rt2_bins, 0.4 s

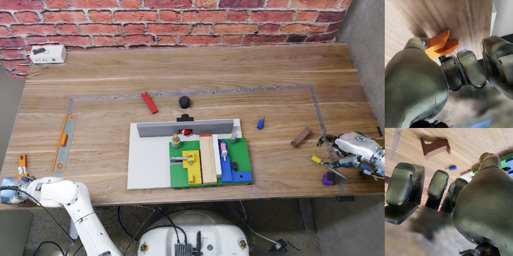R 400 -429 175, 7 62 -78, -97 -14 -20, 53, tips 38 -130 243, 40 -194 244, 32 -140 150, 53 -143 142, 67 -149 120. L 420 618 10, 48 14 -86, -26 96 1, 27, tips -6 148 237, -7 189 237, 4 149 142, 22 154 132, 41 162 118. Camera 0 22 1123, 48 -2 -88, -5 -100 0

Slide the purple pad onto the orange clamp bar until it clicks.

0 115 97 109 138 144 97 106 128 128 128 128 128 128 128 128 128 128 128 128 128 128 128 128 128 128 128 128 128 255 128 128 128 128 129 128 128 128 128 128 128 128 128 128 128
